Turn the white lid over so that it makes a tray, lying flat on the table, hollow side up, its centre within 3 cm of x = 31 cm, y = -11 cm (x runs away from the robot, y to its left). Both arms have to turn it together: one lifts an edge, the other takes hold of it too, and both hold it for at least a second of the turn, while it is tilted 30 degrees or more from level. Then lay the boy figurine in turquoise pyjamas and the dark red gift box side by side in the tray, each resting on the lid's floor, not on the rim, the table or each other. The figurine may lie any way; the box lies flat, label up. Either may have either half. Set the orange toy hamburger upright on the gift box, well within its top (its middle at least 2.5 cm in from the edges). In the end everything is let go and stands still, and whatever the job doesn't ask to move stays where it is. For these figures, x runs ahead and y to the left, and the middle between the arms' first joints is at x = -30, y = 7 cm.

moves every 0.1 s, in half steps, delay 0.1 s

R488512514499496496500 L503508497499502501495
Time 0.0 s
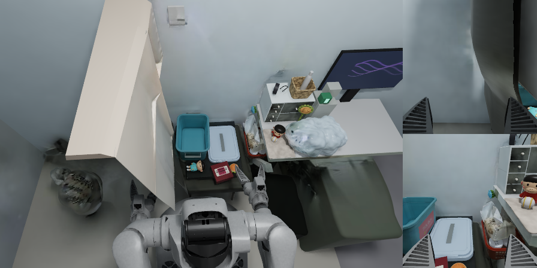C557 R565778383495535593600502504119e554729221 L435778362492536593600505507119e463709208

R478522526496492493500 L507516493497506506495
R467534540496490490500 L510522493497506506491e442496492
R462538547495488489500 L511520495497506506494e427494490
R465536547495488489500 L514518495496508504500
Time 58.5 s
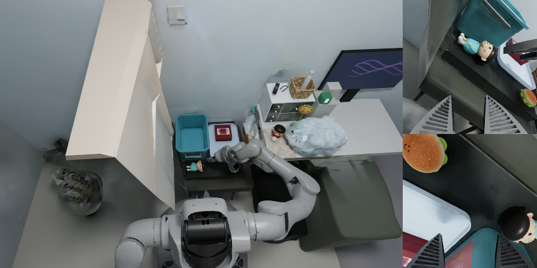C557 R521818413465586536423496436086e608748335 L506825359507560580577446534049e435758236

R470484465504478502500
R468484470504480502500
R477492473501486501500
R479494478501488501500
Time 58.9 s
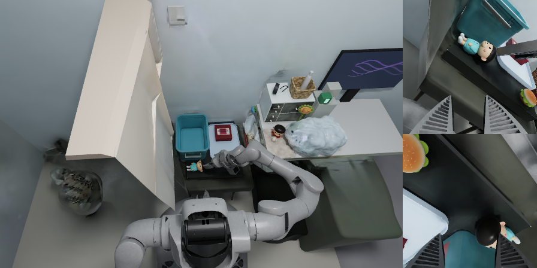C557 R515816404459586531433495426086e611744335 L506825359507560580577446534049e435758236

R481496483501490501500e510482507
R483496485503490500500e510480510
R486484502504494502500
R489490500503494500500
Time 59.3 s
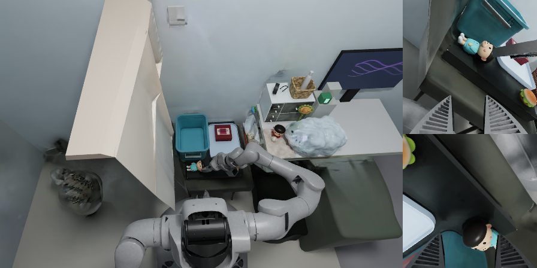C557 R512816400457586528439495421086e612742336 L506825359507560580577446534049e435758236

R489496494
R489496494501496501500
R490496493501494501500e507486504
R492498494e507484507
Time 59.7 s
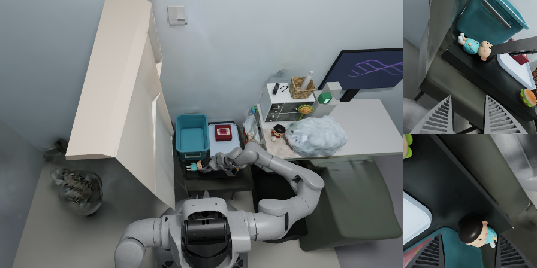C557 R510816398456586527441495419086e612742336 L506825359507560580577446534049e435758236

R493490507
R496492507
R496496501
R496496498
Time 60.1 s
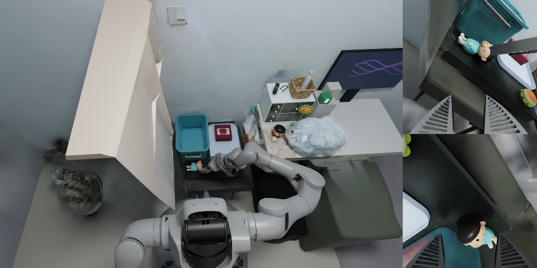C557 R509815398456585527442496419086e613740337 L506825359507560580577446534049e435758236

R496496498
R496496501
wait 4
R486524508500496500500
R473546515500494500500
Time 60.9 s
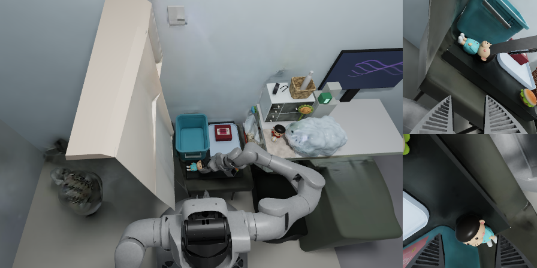C557 R508816398455585527443496418086e612741337 L506825359507560580577446534049e435758236

R471548516
R474538514
R483528508
R487522504
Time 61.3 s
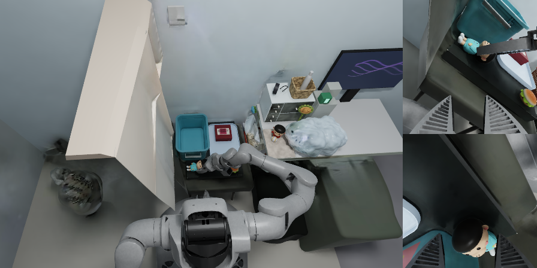C557 R503824401455585526444496417086e608745339 L506825359507560580577446534049e435758236

R494512503500500500494
R499506501500500500494
R503504500500500500488e504490504
R503504500500500500488e506490506
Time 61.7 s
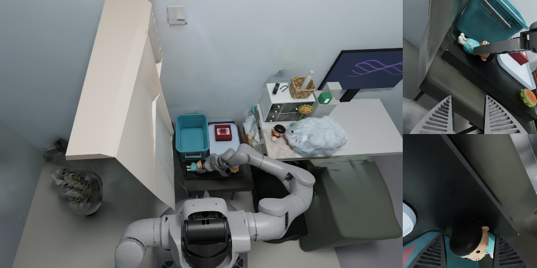C557 R502826401454585526445496417078e606746339 L506825359507560580577446534049e435758236

R503496506501500499488
R501498501501500499488
R500490500500500500488
R500484497500500500488
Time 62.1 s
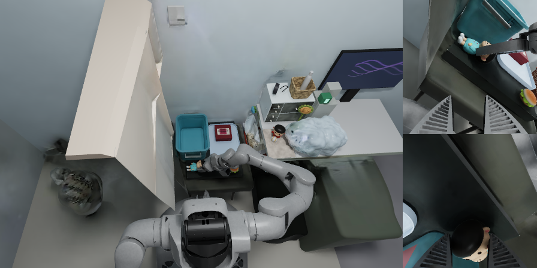C557 R502826402454585526445496417060e607745340 L506825359507560580577446534049e435758236

R501450501500500500494
R501420501500500500494
R504442507501500499494
R506482506503500497504
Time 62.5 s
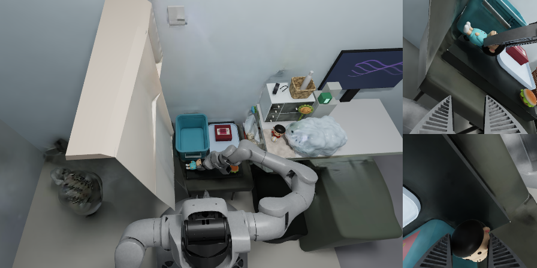C557 R502816401454585526444495417059e607742342 L506825359507560580577446534049e435758236

R503498503
hold
hold
hold
